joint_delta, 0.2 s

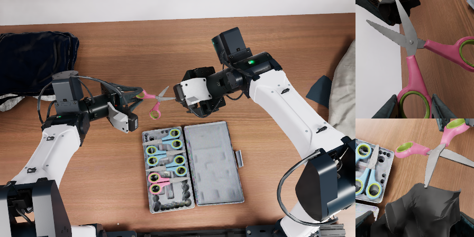R joints 22 104 87 -50 -36 -85, 353 -2 196, 7 67 -74, 90 27 33, 68. L joints 3 90 49 -3 60 105, 369 126 186, 42 -84 -35, -52 9 -85, 29. Camera 29 33 896, 36 -1 -93, -4 -100 0

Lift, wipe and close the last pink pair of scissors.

R455483563450475453460 L499499501497485505471
